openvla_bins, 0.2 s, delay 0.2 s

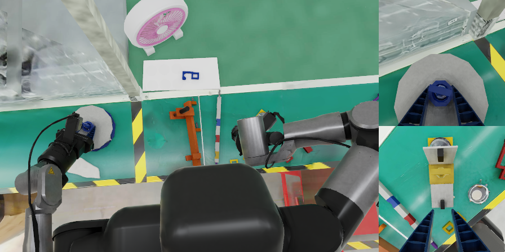R 192 56 1079, 11 3 99, 77 62 -11, 30. L -352 5 1112, 22 -55 81, 95 31 -5, 36. Camera 1147, 0 -17 -99

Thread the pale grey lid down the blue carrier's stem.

128 128 128 128 128 128 76 128 129 131 128 128 128 0
